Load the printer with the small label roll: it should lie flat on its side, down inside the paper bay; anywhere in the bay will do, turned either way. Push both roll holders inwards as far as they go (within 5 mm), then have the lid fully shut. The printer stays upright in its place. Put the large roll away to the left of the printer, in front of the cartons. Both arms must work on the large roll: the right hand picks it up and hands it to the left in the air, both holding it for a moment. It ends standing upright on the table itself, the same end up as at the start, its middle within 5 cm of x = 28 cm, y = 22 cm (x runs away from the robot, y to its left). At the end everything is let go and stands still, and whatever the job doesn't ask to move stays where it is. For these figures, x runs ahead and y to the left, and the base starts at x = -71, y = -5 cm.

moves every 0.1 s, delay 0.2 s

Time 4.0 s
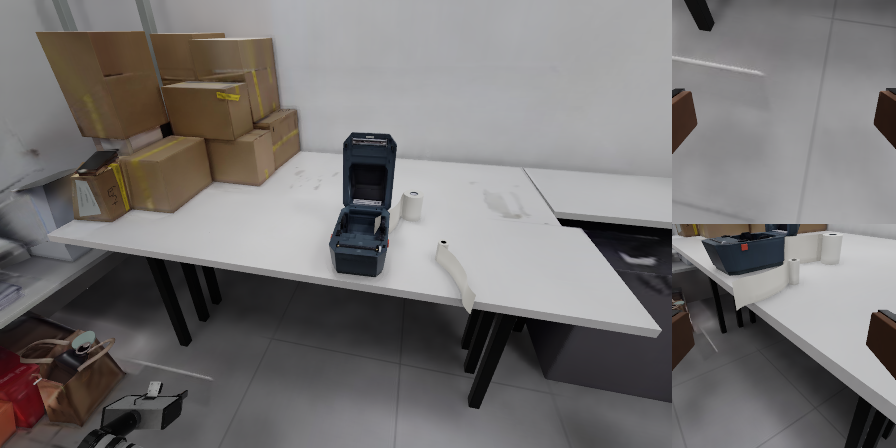C532 R638599337433518572574502568074e666507301 L384716379499567574600502500074e381668238 E500532

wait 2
L499500500e498500500
L495498501501501500500e493499499
L491495502503502501500e486498498
L485493503504502501500e478497497
L481491504504503501500e470495497
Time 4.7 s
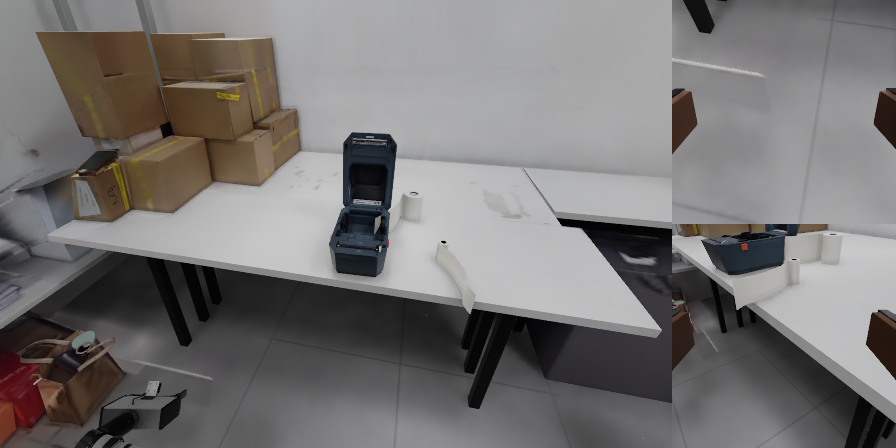C532 R638599337433518572574502568074e666507301 L383715379499566575600502499074e378667238 E500532

L478487505505505502500e464493497
L476484505506506502500e458490496
L474481505507506502500e453486496
L473477505507507502500e449482496
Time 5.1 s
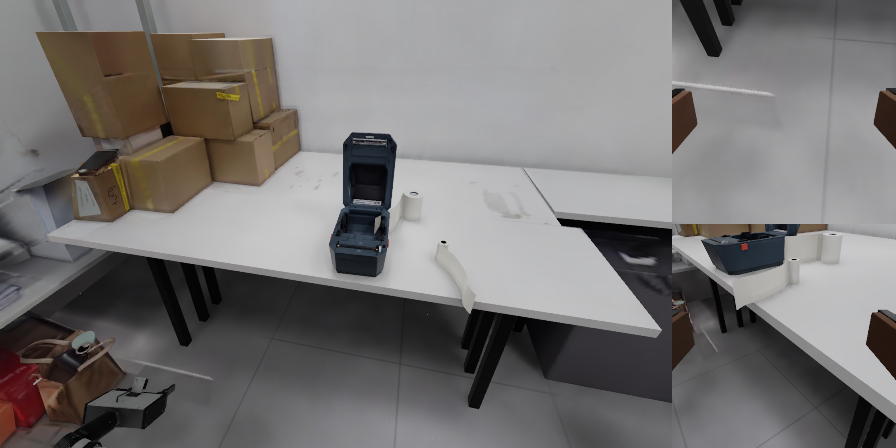C532 R638599337433518572574502568074e666507301 L375710381503560580600504493074e365665237 E500532

L473473504507508502500e445477497
L474469503508509502500e442471498
L476466502508510502500e441465499
L478462501507511502500e441458502
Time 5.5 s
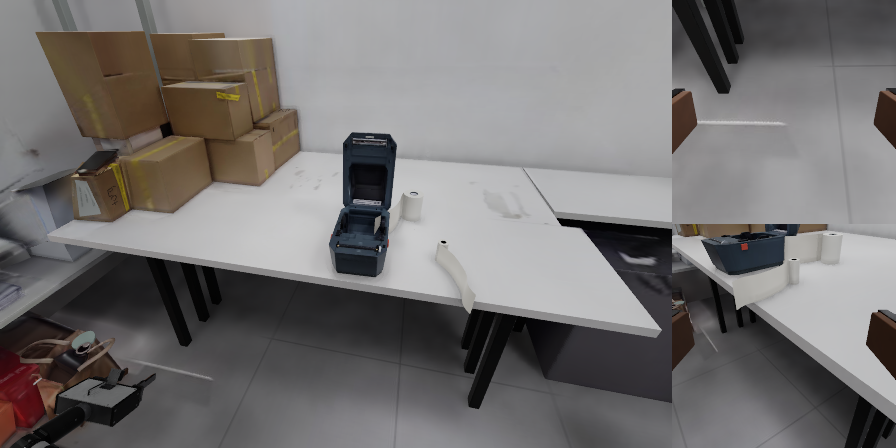C532 R638599337433518572574502568074e666507301 L364699384511550586598508483074e343656235 E500532

L482459500506512501500e441452505
L486456499506513501500e444445507
L490453498506513500500e447439510
L494451496505513500500e452433513
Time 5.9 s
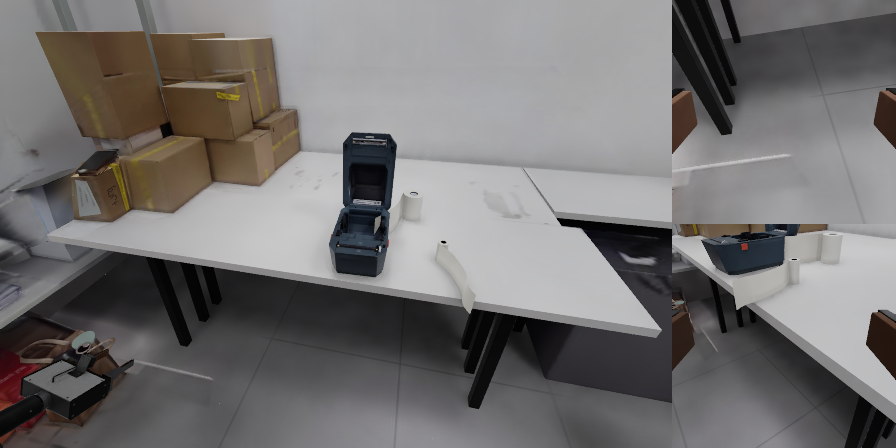C532 R638599337433518572574502568074e666507301 L356681384526541588594512467074e319637236 E500532

L499450495504514500500e457428517
L504449494503515499500e463422522
L508447494502514498500e471418525
L512449493501514499500e480418528
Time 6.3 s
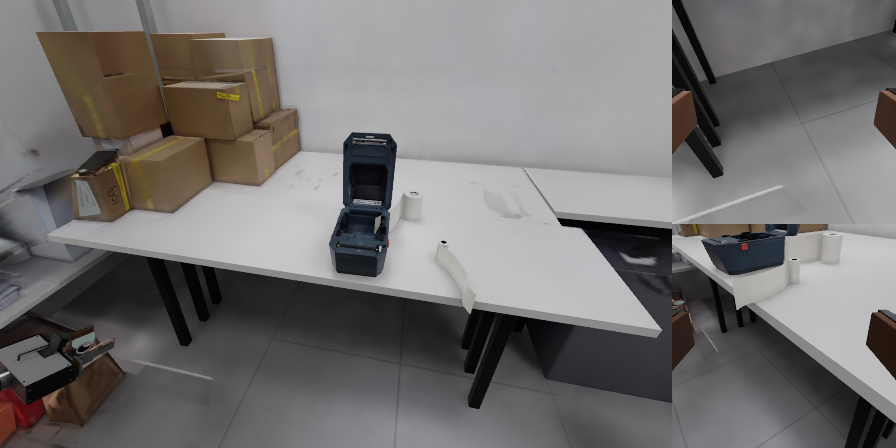C532 R638599337433518572574502568074e666507301 L354662383542534584587513452074e300613241 E500532

L517450493500514498500e489417530
L521451493499513497500e498417533
L524451494498512498500e507419535
L526450496499511498500e516421535
